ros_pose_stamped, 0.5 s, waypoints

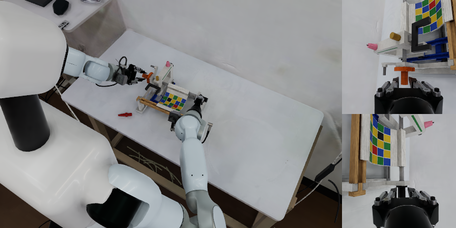R 622 -114 120, 83 24 -50, 50 4 86, 31. L 609 182 119, 71 -21 -67, -70 -6 -72, 28. Camera -99 -422 1183, 46 30 -84, 52 -85 -2
right_pose: {position: {x: 0.6222, y: -0.1139, z: 0.1199}, orientation: {x: 0.554, y: 0.665, z: 0.413, w: 0.283}}
right_gripper: {position: 0.0313}
left_pose: {position: {x: 0.6088, y: 0.1816, z: 0.1189}, orientation: {x: -0.639, y: 0.655, z: -0.352, w: 0.199}}
left_gripper: {position: 0.0284}

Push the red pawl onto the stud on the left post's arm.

right_pose: {position: {x: 0.5964, y: -0.1231, z: 0.1355}, orientation: {x: 0.556, y: 0.663, z: 0.413, w: 0.284}}
right_gripper: {position: 0.0321}
left_pose: {position: {x: 0.5863, y: 0.1872, z: 0.1398}, orientation: {x: -0.639, y: 0.655, z: -0.352, w: 0.198}}
left_gripper: {position: 0.0290}
